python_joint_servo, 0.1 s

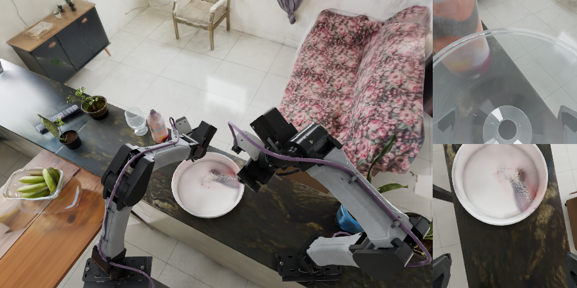R joints 39 75 91 -80 -5 -11, 204 -120 299, 28 35 -89, 78 -62 0, 89. L joints -37 125 87 -22 -50 -53, 471 114 90, 72 41 -56, 50 -86 1, 80. Camera -136 -26 914, 57 0 -82, -2 -100 -2
right.servo_j([0.689, 1.311, 1.590, -1.391, -0.094, -0.188])
right.gripper.move(0.089)
left.servo_j([-0.648, 2.188, 1.525, -0.389, -0.867, -0.933])
left.gripper.move(0.080)

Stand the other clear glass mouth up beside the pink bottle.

left.servo_j([-0.646, 2.218, 1.512, -0.357, -0.857, -0.934])
left.gripper.move(0.075)
